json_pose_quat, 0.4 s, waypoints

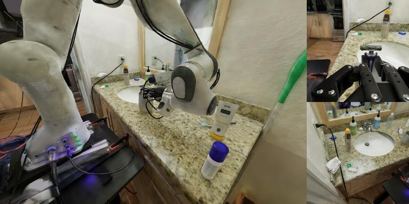R 348 -104 129, 7 99 -12, 100 -8 -3, 22. Camera -17 -508 327, 66 61 -44, 68 -73 2
{"arm": {"position": [0.348, -0.104, 0.129], "rotation": [0.459, -0.558, -0.500, -0.478], "gripper": 0.022}}

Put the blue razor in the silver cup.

{"arm": {"position": [0.361, -0.108, 0.128], "rotation": [0.443, -0.558, -0.503, -0.490], "gripper": 0.000}}
